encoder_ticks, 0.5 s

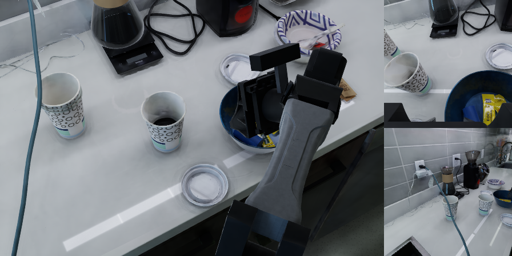R joints -4 130 127 -59 -49 -38, 514 74 109, 36 73 -57, 79 -57 -23, 42. Camera -2 -5 813, 54 19 -82, 33 -94 0
2001,3532,3498,1380,1487,1611,42

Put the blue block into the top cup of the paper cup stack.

2000,3679,3644,1379,1471,1619,42
